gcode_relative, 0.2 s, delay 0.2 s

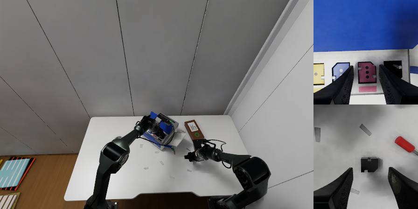R 280 -216 60, 27 2 -96, 9 -100 0, 57. L 431 23 137, 31 -25 -92, -64 -77 0, 39. Camera -84 59 985, 67 -3 -74, -3 -100 2

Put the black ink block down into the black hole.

T1 G91 G1 X1.9 Y0.2 Z-16.1 A0.0 B0.0 C0.0 S57.7
T2 G91 G1 X0.0 Y0.0 Z0.0 A0.0 B0.0 C0.0 S40.2
